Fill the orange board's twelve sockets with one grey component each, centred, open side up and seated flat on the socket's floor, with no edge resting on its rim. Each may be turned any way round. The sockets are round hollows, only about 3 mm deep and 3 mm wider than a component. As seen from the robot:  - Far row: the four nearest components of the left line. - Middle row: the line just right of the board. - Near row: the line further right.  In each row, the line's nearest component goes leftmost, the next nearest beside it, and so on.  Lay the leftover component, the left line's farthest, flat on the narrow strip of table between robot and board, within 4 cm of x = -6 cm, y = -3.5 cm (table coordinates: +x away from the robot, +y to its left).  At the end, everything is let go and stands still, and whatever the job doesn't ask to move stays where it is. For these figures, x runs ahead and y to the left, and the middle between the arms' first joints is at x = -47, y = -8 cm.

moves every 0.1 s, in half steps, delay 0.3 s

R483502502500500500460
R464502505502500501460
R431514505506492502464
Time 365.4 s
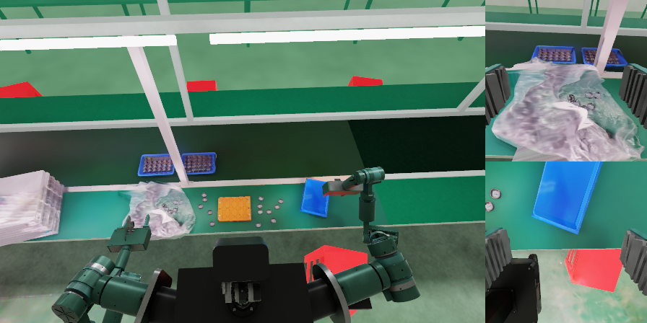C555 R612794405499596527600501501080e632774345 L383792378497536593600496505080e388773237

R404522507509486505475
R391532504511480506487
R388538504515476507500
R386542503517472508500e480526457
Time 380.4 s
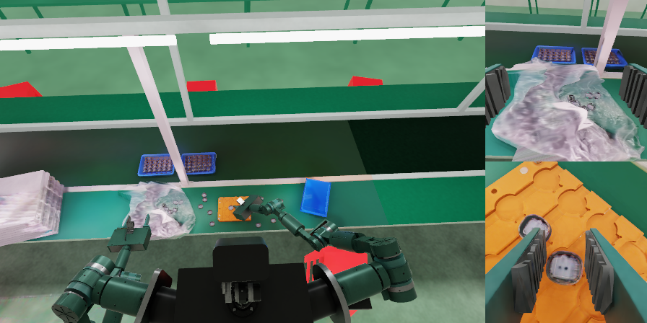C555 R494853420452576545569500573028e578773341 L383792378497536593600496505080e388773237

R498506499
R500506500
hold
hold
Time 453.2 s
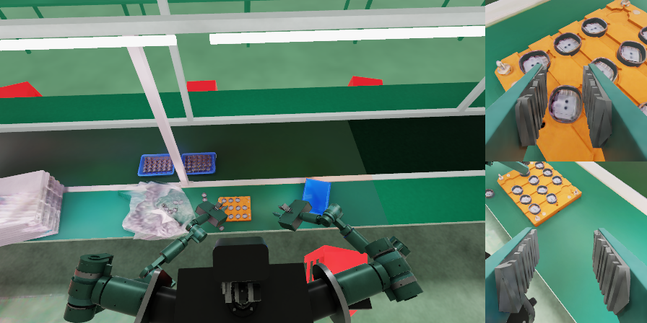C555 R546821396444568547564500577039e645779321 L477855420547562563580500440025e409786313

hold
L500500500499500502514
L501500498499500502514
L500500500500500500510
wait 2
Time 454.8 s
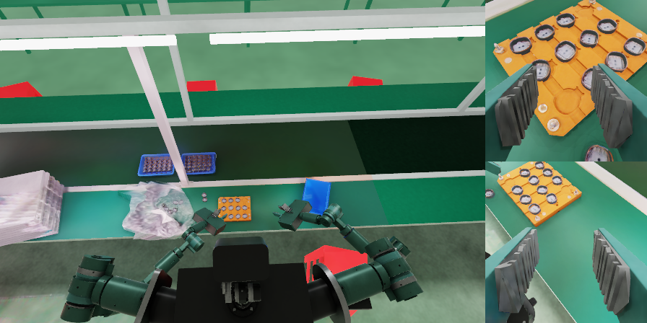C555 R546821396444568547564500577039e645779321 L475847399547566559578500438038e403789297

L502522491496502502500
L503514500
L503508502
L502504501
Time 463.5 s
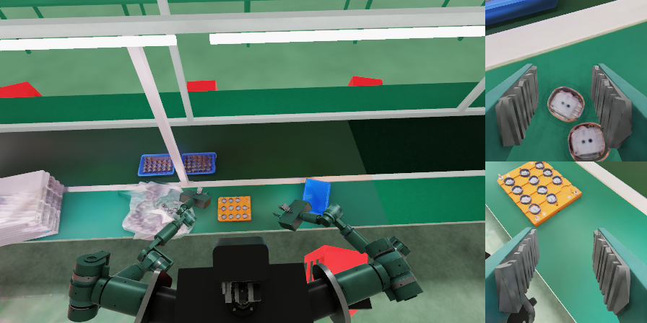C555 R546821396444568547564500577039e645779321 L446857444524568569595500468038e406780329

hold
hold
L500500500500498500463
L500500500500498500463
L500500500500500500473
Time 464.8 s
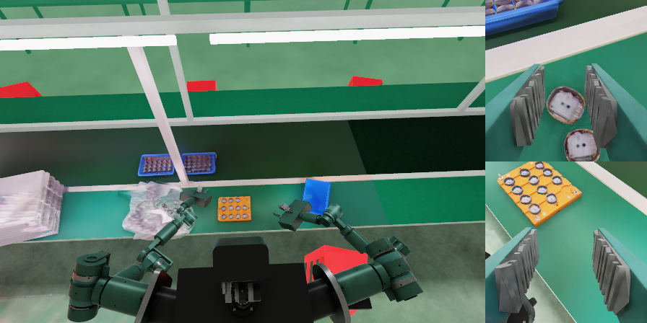C555 R546821396444568547564500577039e645779321 L447849443524568570595500468028e405782325

L563486402497512500490
L567490403497512500490
L568500406500512500490
L571504405500514500490
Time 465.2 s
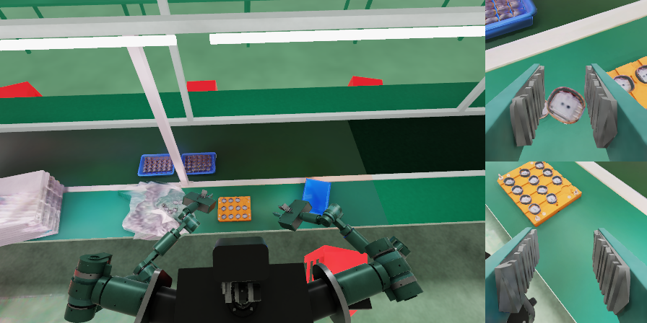C555 R546821396444568547564500577039e645779321 L459841426529568568592500461028e403786313

L571510405500514500490e506506449
L571516408500512500490e505504454
L570532420499512502490
L568544431500510500490
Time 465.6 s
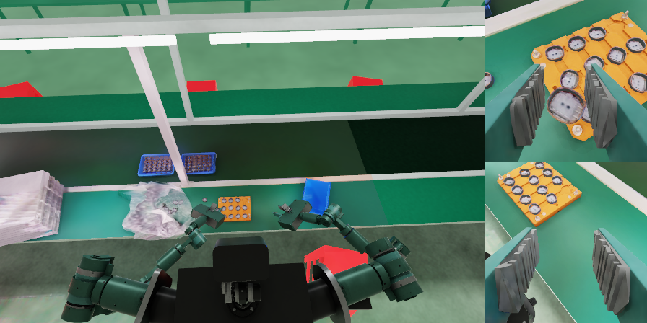C555 R546821396444568547564500577039e645779321 L475841406536568565588500452028e407789300

L551550464500506500490
L536556490
L522542504e502496530
L512526507e493498532
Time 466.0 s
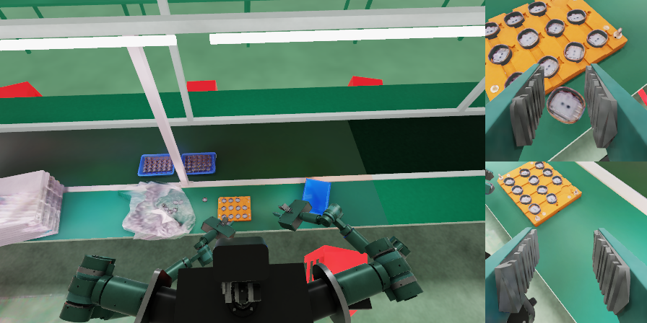C555 R546821396444568547564500577039e645779321 L489850391540568561584500445028e410788295

L504512505
hold
hold
hold
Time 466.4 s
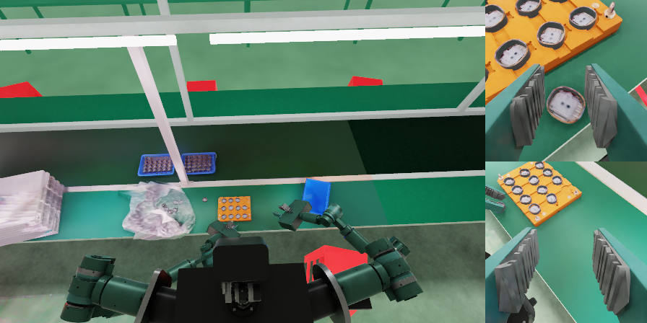C555 R546821396444568547564500577039e645779321 L491857392540569561584500446028e412788298

L500504500
L502506501
L500504500500502500514
L500502500500502500512e488502509
L500500500500500500509
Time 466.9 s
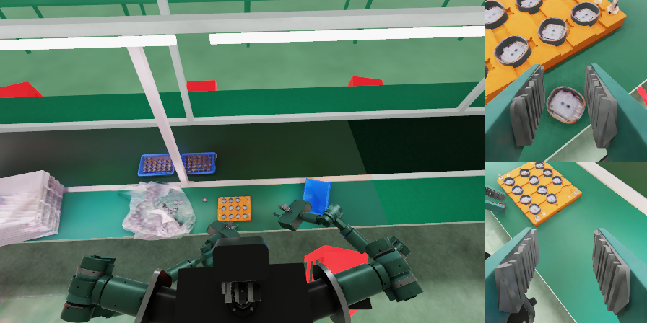C555 R546821396444568547564500577039e645779321 L491858392540568561584500445028e412788298

hold
hold
hold
L499484502
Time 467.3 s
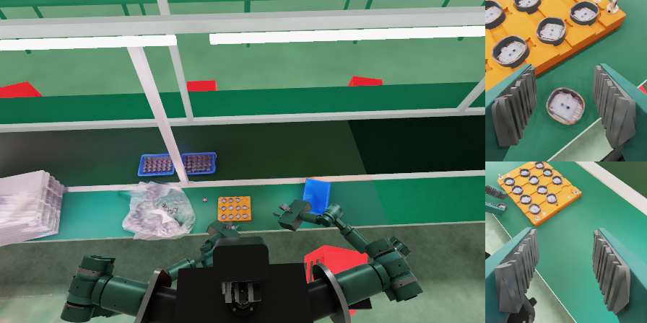C555 R546821396444568547564500577039e645779321 L491858392540568561583500445040e411788299

L498468503
L473462525498496499500
L448458548497494500500
L430468565497490500500e451498550
L418482573496488502500e453494555
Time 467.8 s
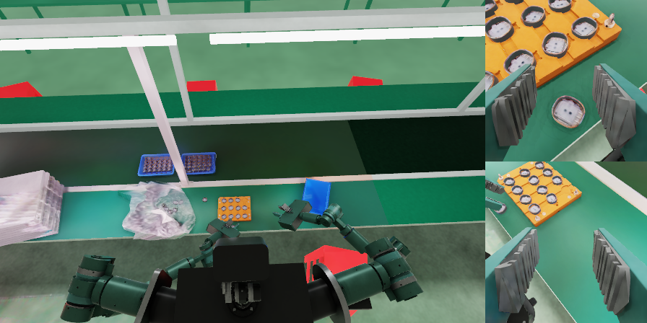C555 R546821396444568547564500577039e645779321 L490852394540568561584500445040e408788302

L414492578496486505500
L416494579496484502500
L416498579496486502500
L416502579496486502500
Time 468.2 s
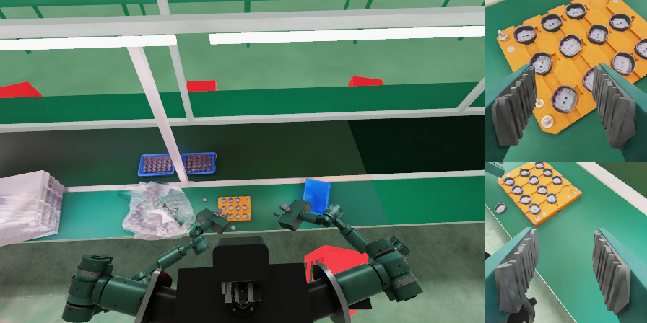C555 R546821396444568547564500577039e645779321 L472847410533571563588500453040e400787311

L425506574496488502500
L433510570496490502500
L452516552499494502500
L471516538
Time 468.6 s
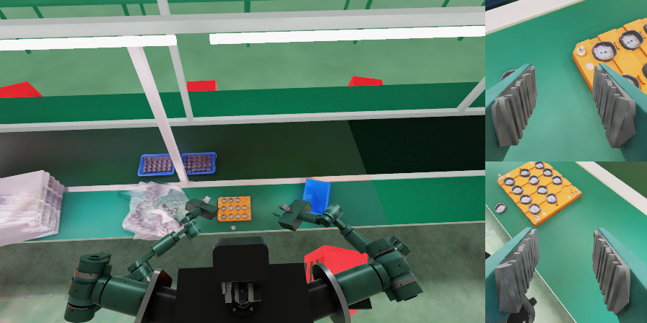C555 R546821396444568547564500577039e645779321 L455848426526573563592500462040e396784320

L487518523
L496516512500498500500
L499510507
L502506504
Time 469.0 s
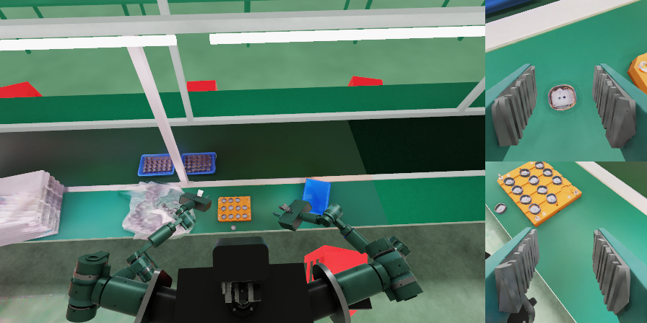C555 R546821396444568547564500577039e645779321 L447852435524574563594500465040e395782327

hold
hold
hold
hold
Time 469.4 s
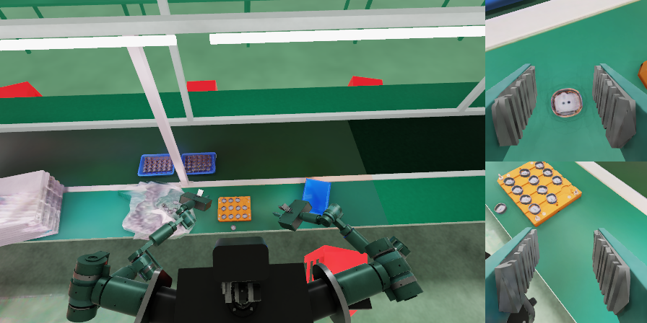C555 R546821396444568547564500577039e645779321 L447854436523574563594500466040e396781328

L502508501
L502516504
L503516502
L503514502
L502512501
L500510500
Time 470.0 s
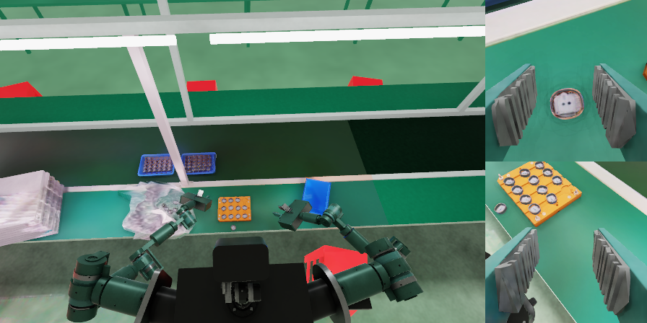C555 R546821396444568547564500577039e645779321 L448856436523574563594500466040e397781329

L500504500
hold
hold
hold
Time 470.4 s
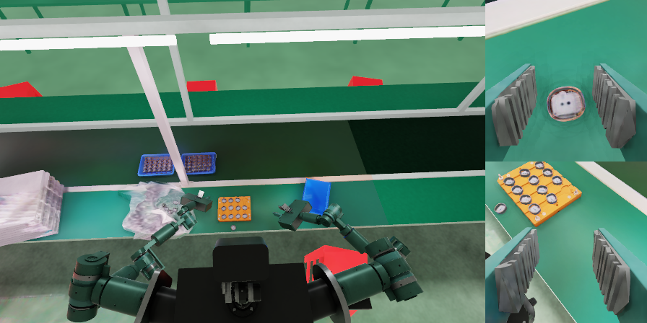C555 R546821396444568547564500577039e645779321 L447858436523574563594500466040e399780329

L500500500497500500460
L500500500497498500460
L500500500500498500470
L500500500500500500474
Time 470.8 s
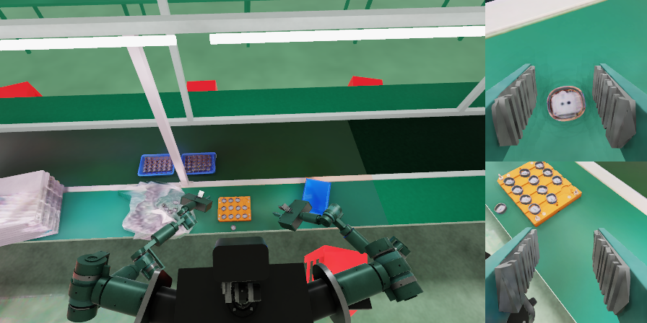C555 R546821396444568547564500577039e645779321 L448858436523575563594500466031e399780329

L500500500500500500474
L500500500500500500474
L505484496
L509470492
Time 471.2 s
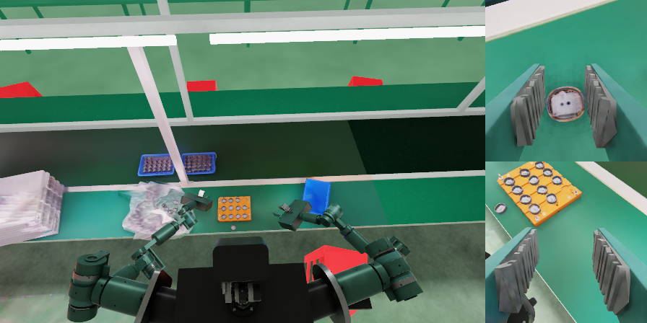C555 R546821396444568547564500577039e645779321 L448858437523574563594500466028e398780329

L539470467500516500490
L570474443500530500490
L585482429500538500490
L591490421500546500490
L596496418498552499490
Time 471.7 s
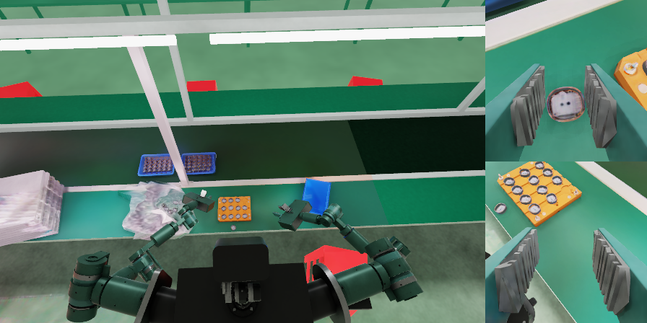C555 R546821396444568547564500577039e645779321 L456851430530574560589500455028e396781328

L595498419498556499490
L594500421498558499490
L596502422500558497490e515478539
L593504425501550498490e535482530
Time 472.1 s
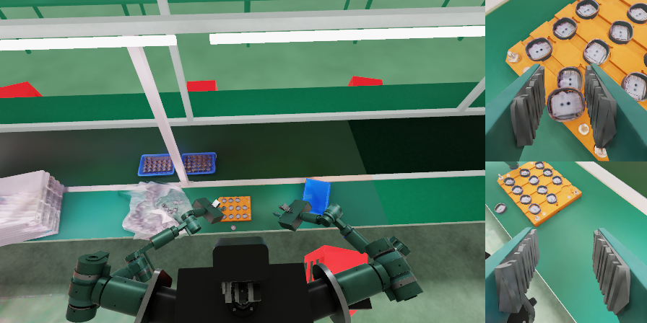C555 R546821396444568547564500577039e645779321 L478850411551575543565500424028e393780329

L588508429500542500490
L573516448500528500490
L560522465498516499490
L539522482498508499490
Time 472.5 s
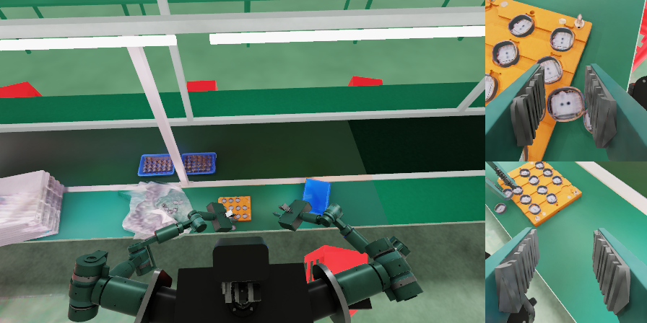C555 R546821396444568547564500577039e645779321 L498852395564574520530501404028e398776335

L520520497
L509512502
hold
hold
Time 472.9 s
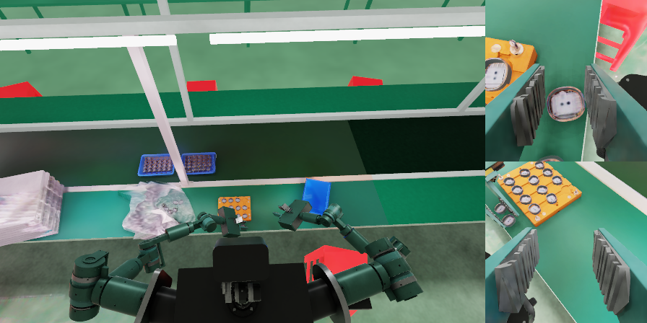C555 R546821396444568547564500577039e645779321 L506857391565574515522500403028e406775337

hold
hold
L500504500
L500508500
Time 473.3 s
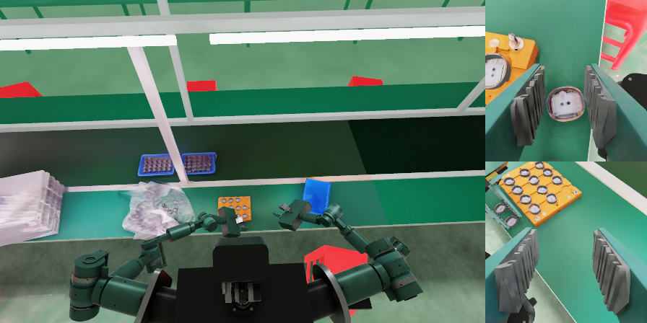C555 R546821396444568547564500577039e645779321 L506857391565574515523500403028e408774337

L500506500500502500514
L500502500500502500513
L500500500500500500509
hold
hold
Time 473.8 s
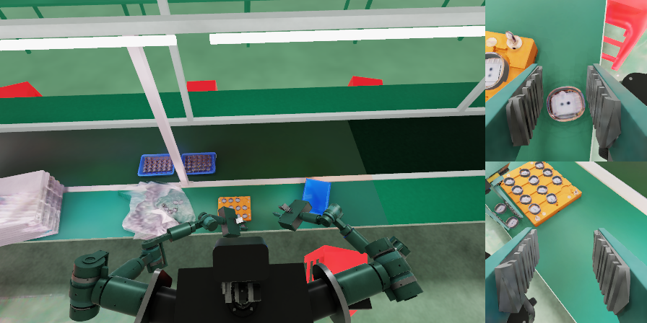C555 R546821396444568547564500577039e645779321 L506858391565574515522500402040e409774337

hold
hold
hold
L500480500
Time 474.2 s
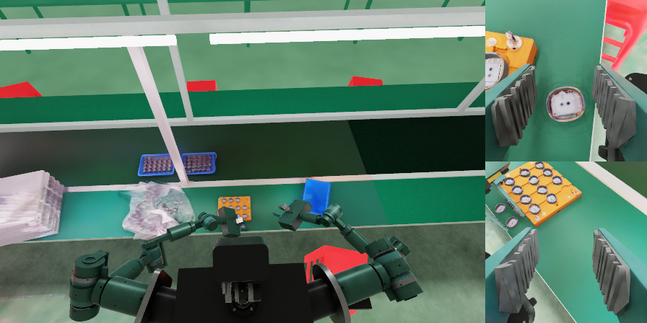C555 R546821396444568547564500577039e645779321 L507858391566574515522500402040e407774337

L500458500
R484502498 L493426502501492498500
R470506497 L484402505503484500500
R441520492498490499500 L458398508504480498500
R419532488500482497500 L433406509502476497500
R404540484500474497500 L407428509504474498500
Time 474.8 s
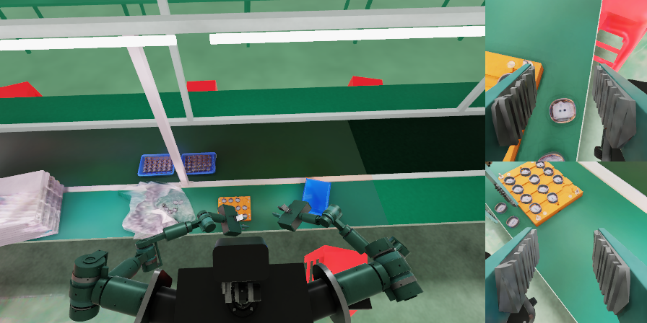C555 R543822395444568547564500577039e641780322 L506842391565573519528500404040e399775337

R396550480498468496500 L391444510505472496500e424526438
R398554484496466495500 L383466508504472495500e425524430
R400554486496464495500 L378478507501472496500
R415558490498468496500 L381488507500476497500
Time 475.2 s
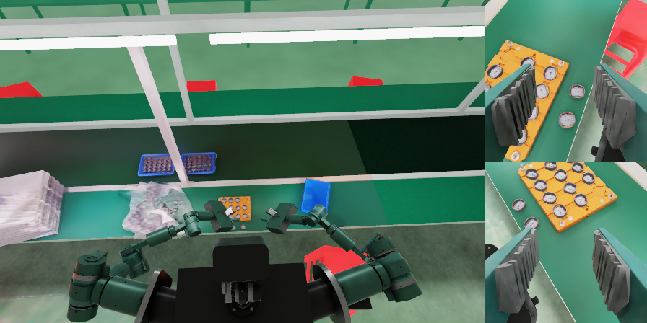C555 R524832392439572535548498588039e629782328 L488825393562571533546501411040e383779329

R419556493498474499500 L384496506501480498500
R443548499498484499500 L402506505501484498500
R465536503498492499500 L425514502501490498500
R481526505 L454518500
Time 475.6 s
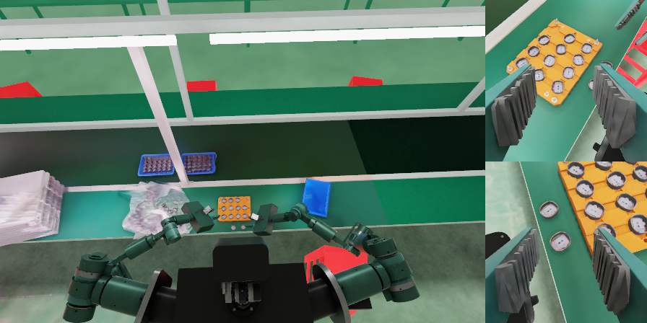C555 R506846389435574517525499597039e615780337 L462821394557569545562500422040e368781316

R489516504 L480522500
R495512504 L493512499
R496508502500498500500
R497502500
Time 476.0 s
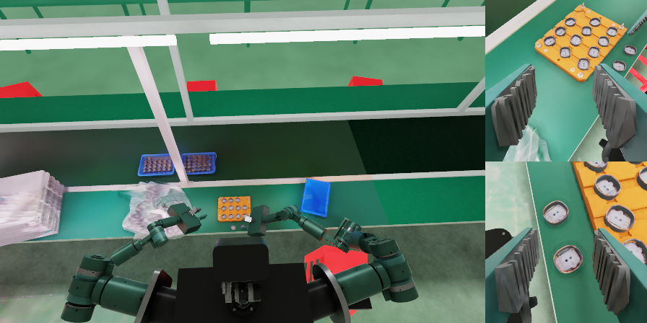C555 R501852389435575514521499598039e606779340 L451825395555568549566501425040e359780310

hold
hold
hold
R498508503
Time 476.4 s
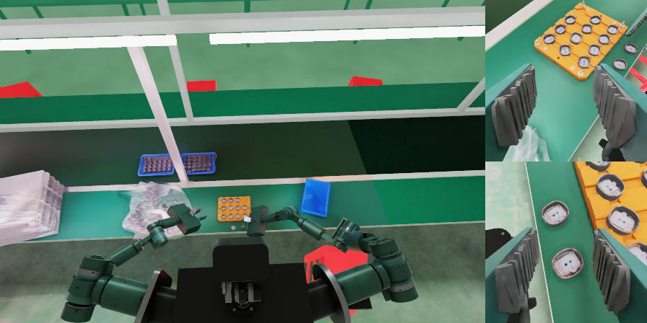C555 R500853390435575514520499598039e604779340 L451825395555568548566500425040e359780310

R494518505
R492518504
R494516501
R497512500497498500500
R500508500
